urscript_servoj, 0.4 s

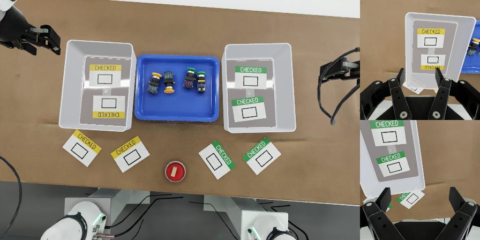R joints 0 0 5 -95 -3 94 9, 555 -369 325, -2 -5 -100, -5 -100 5, 88. L joints -11 8 6 -88 -1 94 -7, 597 386 290, -5 0 -100, 7 -100 -1, 62. Camera 403 12 805, 6 1 -100, 7 -100 0
servoj([-0.0040, -0.0060, 0.0802, -1.6536, -0.0493, 1.6383, 0.1500]) # right
rq_move(0) # right
servoj([-0.1947, 0.1468, 0.1008, -1.5392, -0.0157, 1.6478, -0.1167]) # left
rq_move(75) # left

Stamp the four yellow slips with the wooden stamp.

servoj([-0.2590, -0.0466, 0.0528, -1.8432, -0.0019, 1.7837, -0.4740]) # left
rq_move(73) # left
